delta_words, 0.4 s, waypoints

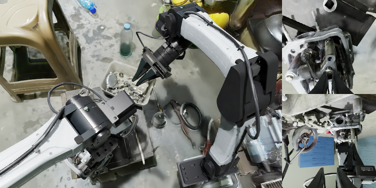R 49 546 257, -67 53 -51, 61 1 -79, 16. L -61 589 75, -2 100 -4, 66 -1 -75, 7. Camera 716, 10 93 36, 99 -11 0

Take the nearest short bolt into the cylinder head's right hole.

R tipaway 0 open 1 L right 4 down 4 away 4 tipnear 1 tipleft 1 close 7
